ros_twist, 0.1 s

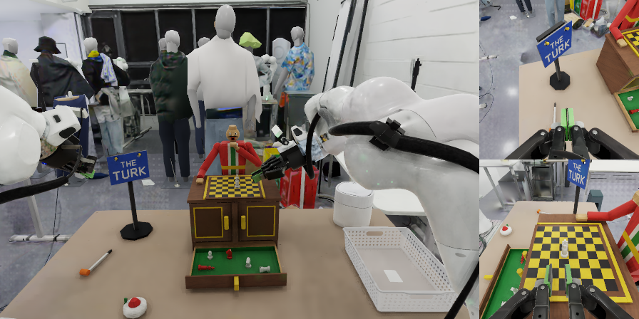R 606 -71 246, -6 89 -46, 100 7 1, 21. L 436 378 331, 71 -13 -69, -18 -98 0, 0. Camera -309 -22 623, 94 0 -33, 0 -100 -1

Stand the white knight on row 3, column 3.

right_twist: {linear: {x: -0.179, y: 0.018, z: 0.019}, angular: {x: -0.71, y: -0.31, z: 0.48}}
right_gripper: {position: 0.021}
left_twist: {linear: {x: 0.000, y: 0.000, z: 0.000}, angular: {x: 0.00, y: 0.00, z: 0.00}}
left_gripper: {position: 0.000}
